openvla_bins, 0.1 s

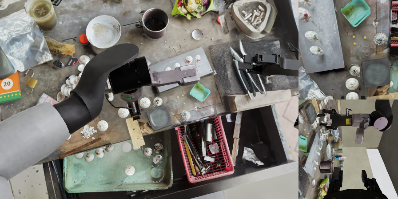R 233 -85 877, -99 -11 2, 0 -25 -97, 41. L -43 12 980, 1 24 97, 25 94 -24, 37. Camera 1116, 0 -24 -97

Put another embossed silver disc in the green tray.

128 128 128 128 128 128 146 128 128 130 128 128 128 129
